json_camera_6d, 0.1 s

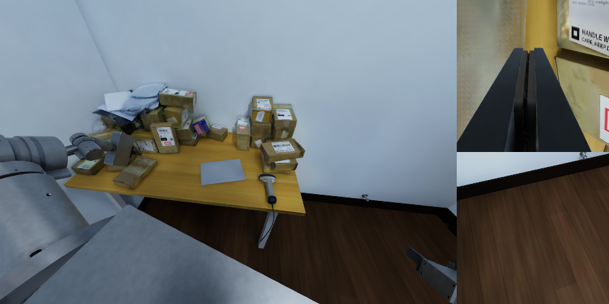R 582 313 446, 34 2 94, 90 27 -33, 78. L -486 11 837, 13 18 97, 16 -97 16, 0. Base. Head 24 40. Camera 645, 0 -76 -65
{"right": {"position": [0.582, 0.313, 0.446], "rotation": [0.260, -0.962, -0.077, 0.905, 0.271, -0.328], "gripper": 0.078}, "left": {"position": [-0.486, 0.011, 0.837], "rotation": [-0.978, -0.135, 0.157, 0.160, -0.974, 0.160], "gripper": 0.000}, "base": [0.000, 0.000, 0.000], "head": [0.420, 0.698]}

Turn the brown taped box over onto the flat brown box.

{"right": {"position": [0.582, 0.313, 0.446], "rotation": [0.260, -0.962, -0.078, 0.905, 0.271, -0.328], "gripper": 0.078}, "left": {"position": [-0.475, 0.004, 0.866], "rotation": [-0.968, -0.164, 0.187, 0.194, -0.970, 0.149], "gripper": 0.000}, "base": [0.000, 0.000, 0.000], "head": [0.418, 0.698]}
